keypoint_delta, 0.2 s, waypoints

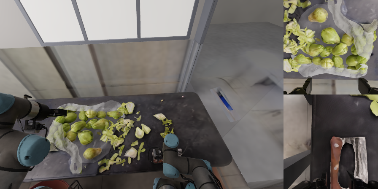R 150 942 284, 0 100 0, -10 0 99, 42. L -456 539 381, -6 87 48, -99 -1 -10, 87. Camera 974, -1 71 70, 100 1 0

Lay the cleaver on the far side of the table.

R501500500500500498500501498
